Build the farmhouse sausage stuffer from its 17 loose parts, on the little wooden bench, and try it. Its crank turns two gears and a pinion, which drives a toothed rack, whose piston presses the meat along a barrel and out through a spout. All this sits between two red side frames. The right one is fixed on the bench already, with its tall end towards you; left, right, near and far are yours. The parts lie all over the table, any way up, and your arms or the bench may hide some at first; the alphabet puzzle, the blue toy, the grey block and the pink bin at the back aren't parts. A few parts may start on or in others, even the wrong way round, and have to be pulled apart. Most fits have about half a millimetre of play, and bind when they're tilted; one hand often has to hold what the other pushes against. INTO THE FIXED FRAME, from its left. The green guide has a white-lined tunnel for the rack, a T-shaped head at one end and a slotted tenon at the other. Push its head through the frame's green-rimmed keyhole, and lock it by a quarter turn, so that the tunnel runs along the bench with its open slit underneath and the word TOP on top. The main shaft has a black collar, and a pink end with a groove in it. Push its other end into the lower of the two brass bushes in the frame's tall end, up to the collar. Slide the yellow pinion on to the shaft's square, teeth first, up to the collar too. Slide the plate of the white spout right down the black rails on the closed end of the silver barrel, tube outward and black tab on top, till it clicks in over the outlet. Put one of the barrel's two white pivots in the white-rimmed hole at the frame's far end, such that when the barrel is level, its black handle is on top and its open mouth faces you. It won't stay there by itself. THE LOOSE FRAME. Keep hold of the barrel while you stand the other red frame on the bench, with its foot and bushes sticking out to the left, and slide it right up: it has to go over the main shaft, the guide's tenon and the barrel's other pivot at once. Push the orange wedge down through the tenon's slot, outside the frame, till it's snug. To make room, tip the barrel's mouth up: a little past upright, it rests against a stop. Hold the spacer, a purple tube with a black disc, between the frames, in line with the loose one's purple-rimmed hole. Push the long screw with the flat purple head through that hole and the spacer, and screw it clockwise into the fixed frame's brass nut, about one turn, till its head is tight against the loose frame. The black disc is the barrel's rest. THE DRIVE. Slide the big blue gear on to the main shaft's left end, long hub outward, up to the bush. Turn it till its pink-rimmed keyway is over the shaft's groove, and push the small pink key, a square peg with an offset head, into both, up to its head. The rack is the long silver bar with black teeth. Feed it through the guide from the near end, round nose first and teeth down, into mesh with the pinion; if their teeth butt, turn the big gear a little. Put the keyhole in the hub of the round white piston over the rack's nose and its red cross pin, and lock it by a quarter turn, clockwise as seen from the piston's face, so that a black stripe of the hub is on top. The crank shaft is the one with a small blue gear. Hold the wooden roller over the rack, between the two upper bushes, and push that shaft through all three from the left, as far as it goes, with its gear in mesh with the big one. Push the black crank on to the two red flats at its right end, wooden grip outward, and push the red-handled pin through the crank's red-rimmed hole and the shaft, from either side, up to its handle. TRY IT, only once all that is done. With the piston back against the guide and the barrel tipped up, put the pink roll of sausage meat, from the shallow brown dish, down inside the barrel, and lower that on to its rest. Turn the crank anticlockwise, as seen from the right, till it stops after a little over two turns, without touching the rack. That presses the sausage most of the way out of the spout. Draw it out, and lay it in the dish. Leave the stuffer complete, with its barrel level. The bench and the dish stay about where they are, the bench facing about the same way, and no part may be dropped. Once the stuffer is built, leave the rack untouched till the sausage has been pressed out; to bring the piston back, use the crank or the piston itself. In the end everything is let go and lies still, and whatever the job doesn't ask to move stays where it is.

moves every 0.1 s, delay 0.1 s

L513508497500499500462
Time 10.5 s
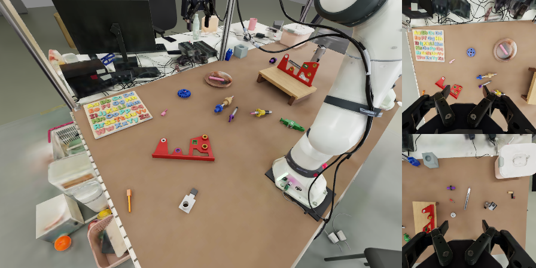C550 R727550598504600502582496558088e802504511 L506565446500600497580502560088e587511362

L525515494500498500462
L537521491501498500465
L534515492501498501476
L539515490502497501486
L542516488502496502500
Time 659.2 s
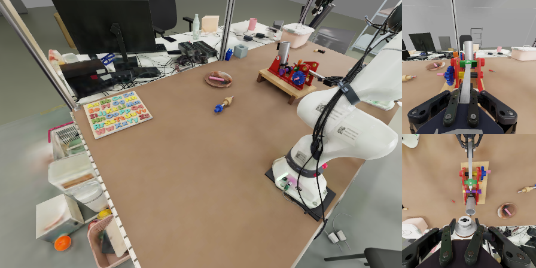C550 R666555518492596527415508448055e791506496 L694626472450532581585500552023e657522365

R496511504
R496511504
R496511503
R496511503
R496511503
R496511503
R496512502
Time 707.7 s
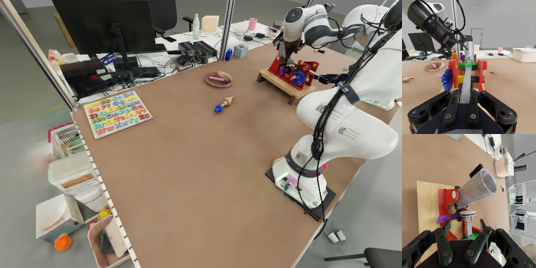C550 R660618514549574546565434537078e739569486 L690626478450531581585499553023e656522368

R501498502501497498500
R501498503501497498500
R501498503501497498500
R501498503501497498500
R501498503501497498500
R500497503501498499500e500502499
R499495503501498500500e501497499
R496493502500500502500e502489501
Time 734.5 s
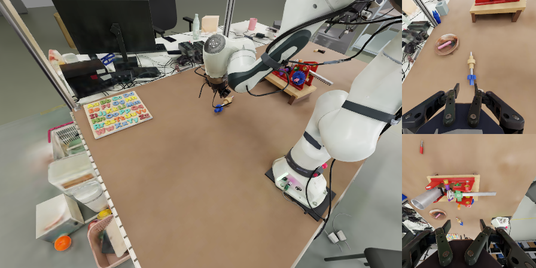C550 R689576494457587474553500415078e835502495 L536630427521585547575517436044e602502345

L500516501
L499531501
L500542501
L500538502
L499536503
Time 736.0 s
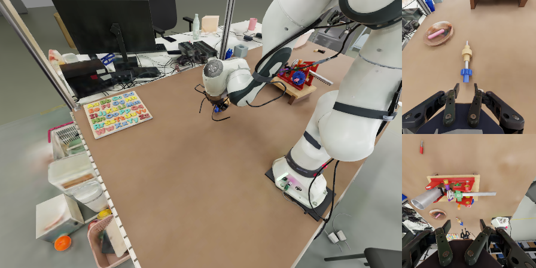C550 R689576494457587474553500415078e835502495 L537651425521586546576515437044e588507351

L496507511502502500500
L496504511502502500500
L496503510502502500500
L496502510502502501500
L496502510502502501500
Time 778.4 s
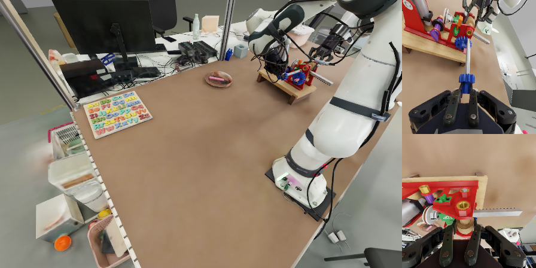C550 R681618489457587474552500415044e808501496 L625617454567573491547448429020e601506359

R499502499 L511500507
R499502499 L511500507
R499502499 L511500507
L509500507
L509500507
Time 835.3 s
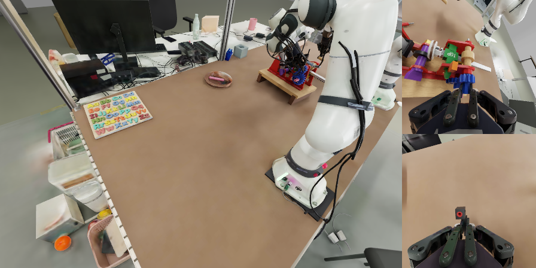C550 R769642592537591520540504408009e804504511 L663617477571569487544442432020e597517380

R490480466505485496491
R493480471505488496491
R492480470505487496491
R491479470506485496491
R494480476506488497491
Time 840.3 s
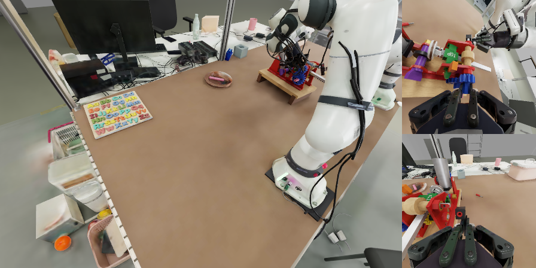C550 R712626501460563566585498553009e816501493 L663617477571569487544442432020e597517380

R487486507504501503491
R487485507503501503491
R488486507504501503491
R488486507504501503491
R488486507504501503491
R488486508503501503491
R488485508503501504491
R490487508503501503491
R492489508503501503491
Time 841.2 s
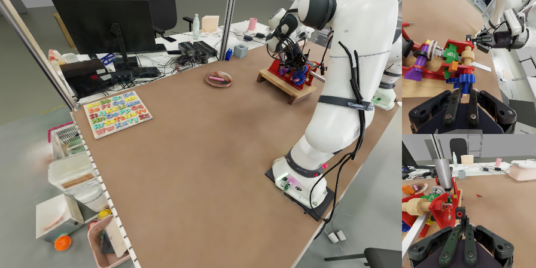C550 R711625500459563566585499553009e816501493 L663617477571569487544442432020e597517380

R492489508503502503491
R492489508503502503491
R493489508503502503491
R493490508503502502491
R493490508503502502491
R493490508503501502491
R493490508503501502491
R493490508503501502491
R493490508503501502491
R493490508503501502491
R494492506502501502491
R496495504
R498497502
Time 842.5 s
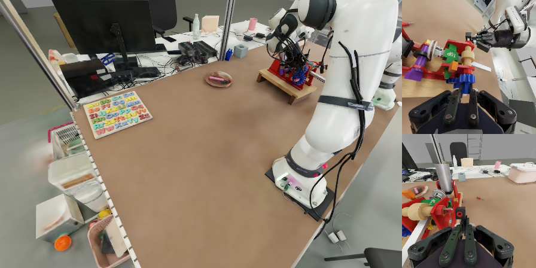C550 R710623502459560568585499553009e816501493 L663617477571569487544442432020e597517380

hold
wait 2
R498499500
R497499499
R496499498499499501491
R495499497
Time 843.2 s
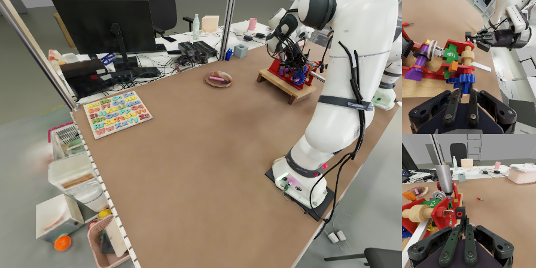C550 R709622502458560568585499553009e816501493 L663617477571569487544442432020e597517380

R497500497
R498501497
R499502498
R499502498
R499502498
R499502498
R499502498
R499502498
R499502499
R499502499
R499502499
R499502498
R500502498
R500502498
R500502499
R500502499
R500502499
R500502499
R500502498
R500502498
hold
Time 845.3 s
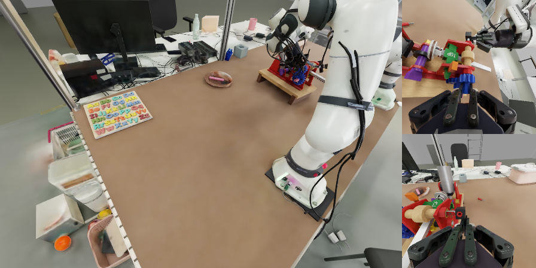C550 R708622502457560568585500553009e815501493 L663617477571569487544442432020e597517380

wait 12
R500500501
R500500502
hold
hold
R499500501
R498500500
R498500499
R497500499
R496500498
R495500498
R494499497
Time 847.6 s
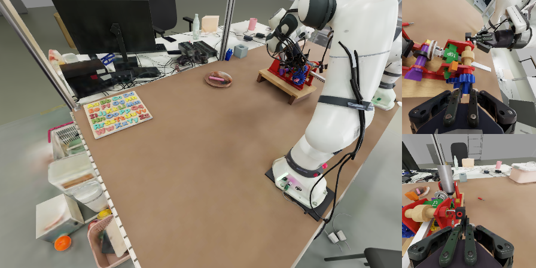C550 R708623501457560567585500553009e815501493 L663617477571569487544442432020e597517380

R493499496
R493499496
R492499496
R492499495
R491499495
R491499495
R491499495
R491499495
R492499495 L502500501
R492499496 L503500501
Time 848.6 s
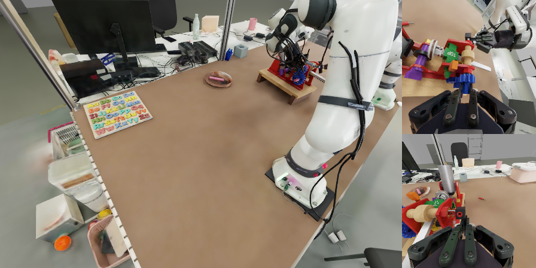C550 R707623501457560567585500553009e814501493 L663617477571569486544442432020e597517380

R493499496 L503500502
R493499496 L504500502
R494499496 L504500502
R494499496 L504500502
R494499496 L504500502
R494499496 L504500502
R494499496 L504500502
R494499497 L504500502
R494499497 L504500502
R494499497 L504500502
R494499497 L504500502498500498490
R494499497 L505500503496500496490
R494499497 L505500503494500496490
R495499497 L507500504493500495490
R496499497 L509500505497500497490
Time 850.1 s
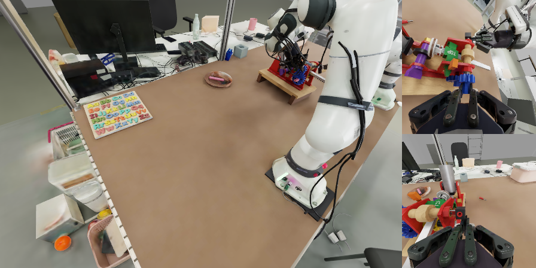C550 R705623500457560567585501553009e813501493 L662617476571569485543440433020e597517380

R497499497 L510500506501500499490
R497498497 L510500507504499502490
R497497497 L510500507507499503490
R497497497 L510500507508499504490
R497496498 L511501507509499504490
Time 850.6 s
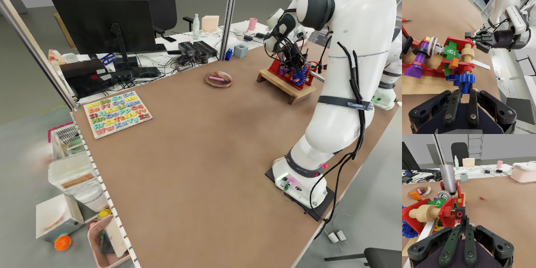C550 R705623500457560567585501553009e812501493 L661617476571569484543440432020e597518380

R497497498 L511500507505499502490
R496497498 L511500507501499499490
R496497497 L511500507
R496497497 L511500507498499497490
R496497497 L511500507498499497490
R496497497 L511500507498499497490
R496497497 L511500507498499497490
R496497497 L511500507499499497490
R496497497 L511500507499499497490
R496497497 L511500507499499497490
R496497497 L511500507499499497490
R496497497 L511500507499499497490
R496497497 L511500507499499497490
R496497497 L511500507499499497490
R496497497 L511500507499499497490
R496497497 L511500507499499497490
R496497497 L511500507499499497490
R496497497 L511500507499499497490
R496497497 L511500507499499497490
R498497498 L511500507499499497490
R500498499 L512500507499499497490
R502498501 L512500508497499496490
R505498502 L513500508495499495490
R507497503 L513500508495499495490
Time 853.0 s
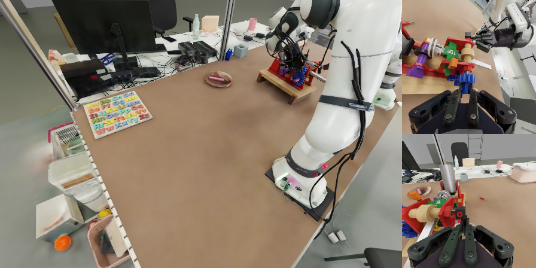C550 R705623500457560567585500553009e812501493 L661617476569571486544443431020e598516379

R509497505 L514500508496499495490
R510497506 L514500509500499498490
R512497507 L514500509504499501490
R512497507 L514500509504499501490
R513497508 L514500509504499501490
R512497507 L514500509502498500490
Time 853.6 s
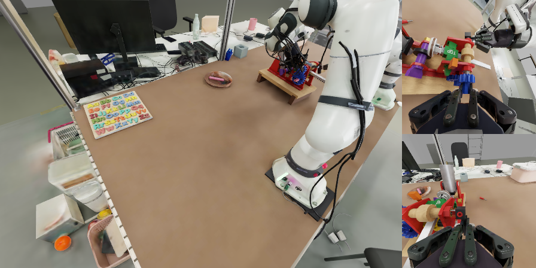C550 R705623500457560567585500553009e812501493 L661617476570570485543442431020e597517380

R511496507 L513500508500498498490
R511496507 L512500508
R511496506 L511500507
R511496506 L511500507
R511496506 L510500507
R511496506 L510500507
R511496506 L510500507
R510496506 L510500507
R508496504 L510500507
R505496502 L510500507
R502497501 L510500507
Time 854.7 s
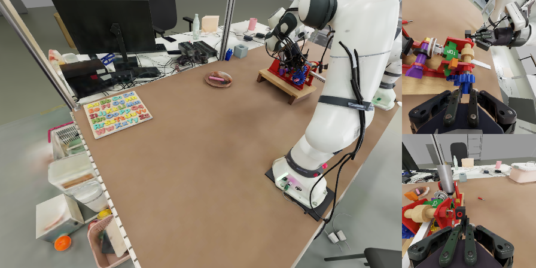C550 R707623502458560568585500553009e814501493 L661617476570570485543442431020e597517380

L510500507
L510500507
L510500507
L510500507
L510500507
L510500507
L510500507
L510500507
L510500507
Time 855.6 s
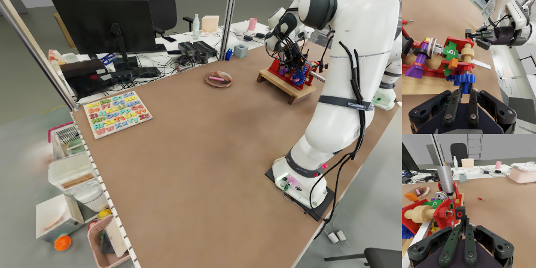C550 R708622502457560568585500553009e816501493 L661617476570570485543442431020e597517380

L510500507
L510500507
L510500507
L510500507
L510500507
L510500507
L510500507
L510500507
L510500507
L510500507
L510500507
L510500507
L510500507
L510500507
L510500507
L510500507
L510500507
L510500507
L510500507
L510500507
R500501500 L511500507497499497490
R500502500 L512500507495499496490
R500502500499500499491 L513500507493499495490
R500502500 L514500508492499495490
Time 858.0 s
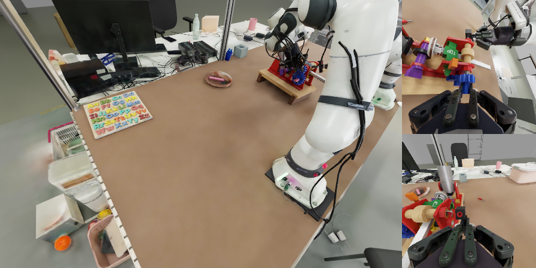C550 R708622502457560567585500553009e816501494 L661617476570569484543441432020e597517380

R500502501 L514500508497499498490
R500502501499501499491 L515500509502500501490
R500502501 L514500509506499504490
L514500509509499506490
L511500507510499507490
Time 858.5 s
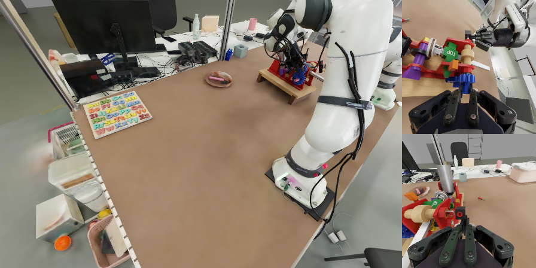C550 R708623502457561567585500553009e816501494 L663617477571568484542440432020e597519381

L507500504510499507490
L507500504505499503490
R500502499 L507500504499499499490
R499502499 L507500504495499496490
R499501499 L507500504493499495490
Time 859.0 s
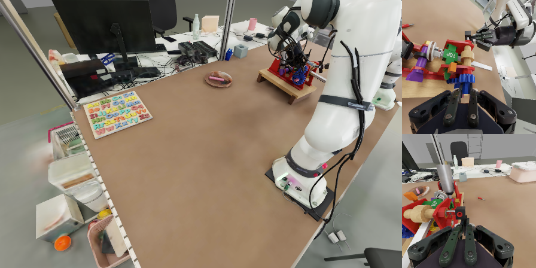C550 R708623502458561567585500553009e816501494 L664617477568572487545445429020e599517380

L506500503495499496490
L505500503498499498490
L504500502
L503500502
L503500502
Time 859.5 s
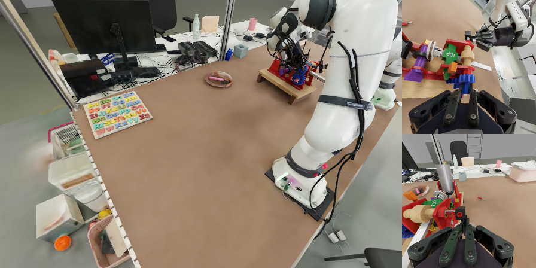C550 R708623502458561567585500553009e816501494 L664618477569571485544443431020e598518381

L504500502
L503500502
L503500502
L503500502
L503500502
L504500502
L503500502
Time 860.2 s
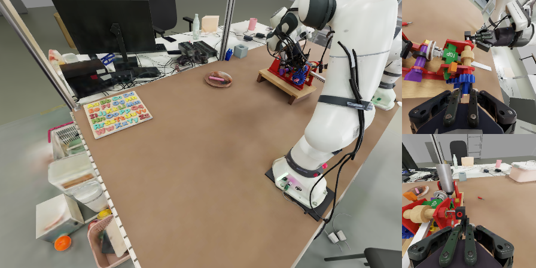C550 R708623502458562567585500553009e815501493 L664618477569571485544443431020e598518381

L503500502
L504500502
L504500502
L503500502
L503500502
L503500502
L503500502
R500499501 L503500502
R500498501 L503500502
R500498501 L503500502
L504500502
L503500502
L503500502
L503500502
L503500502
L503500502
L503500502
L503500502
L503500502
L503500502
L503500502
L504500502
L503500502
L503500502
L503500502
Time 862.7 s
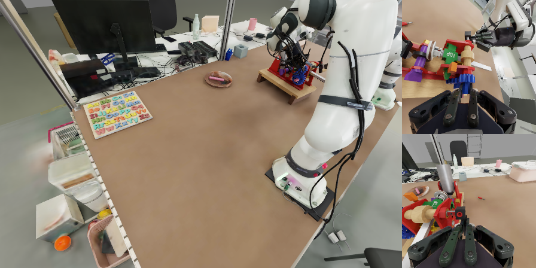C550 R707622502458562567585500553009e815501494 L664618477569571485544443431020e598518381

L504500502
L503500502
R500501500 L503500502
R500501499 L503500502
R499501499 L503500502
R498501498 L503500502
R497501498 L503500502
R496501497 L503500502
R496501496 L503500502
R495502496 L503500502
R494502495 L503500502
R494502495 L503500502
R494502495 L503500502
R494502495 L503500502
R494501496 L503500502
R495501496 L503500502
R496501498 L503500502
R498501499 L503500502
L503500502
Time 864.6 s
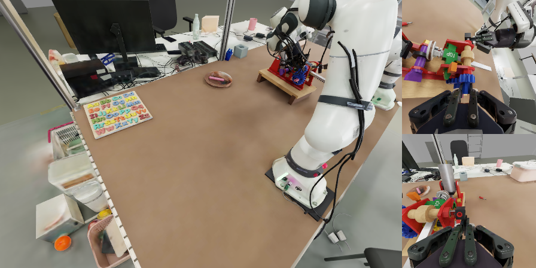C550 R706623500458562567585500553009e814501493 L664618477569571485544443431020e598518381

L503500502
L503500502
L503500502
L503500502
L503500502
L503500502
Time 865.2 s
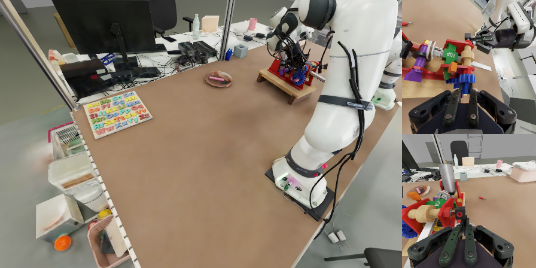C550 R705623500458561567585500553009e813501493 L664618477569571485544443431020e598518381

L503500502
L503500502
R499501499 L503500502
R497500498 L503500502
R495500497 L503500502
R494500496 L503500502
R493500496 L504500502
R493500495 L504500502
R493500495 L505500503
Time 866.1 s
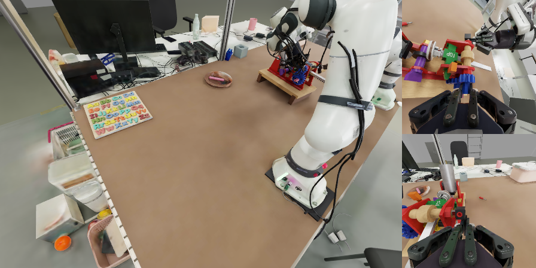C550 R705623500459561567585499553009e812501492 L664618477569571485544443431020e598518381

R492500495 L505500503
R493500495 L506500503
R493500495 L506500504
R494500496 L506500504
R494500496 L506500503
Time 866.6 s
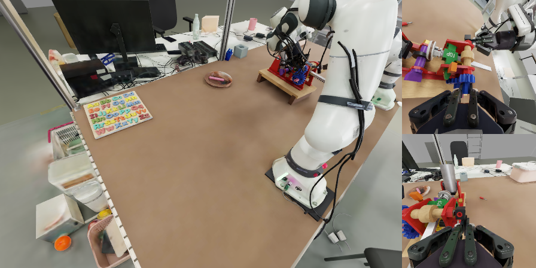C550 R704623499459561568585499552009e811501492 L664618477569571485544443431020e598518381

R496500497 L505500503
R497500498 L503500502
R498500498 L503500501
R498500499 L502500501
R498500499
R498500499
R498500499
R498500499
R498500499
R498500499
R498500499
R498501499
R498501499
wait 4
R498501498 L503500502
R496501498 L504500502
R495501497499500501491 L506500503
R494501496498500502491 L507500504
R494501495498501502491 L508500505
R493501495499502501491 L509500506
R493501495500501500491 L510500506
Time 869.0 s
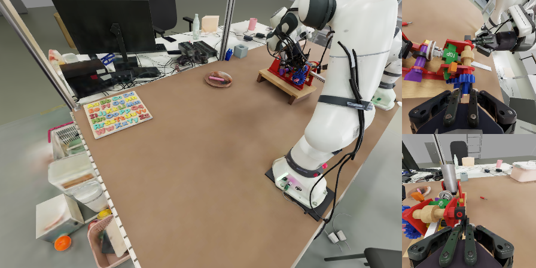C550 R703623499459561567585500552009e810501492 L664618477569571485544443431020e598518381

R494500496500500499491 L510500506
R494500496501498498491 L510500506
R494500497501496497491 L510500506
R494500497501496498491 L510500506
R494500497500495499491 L510500506
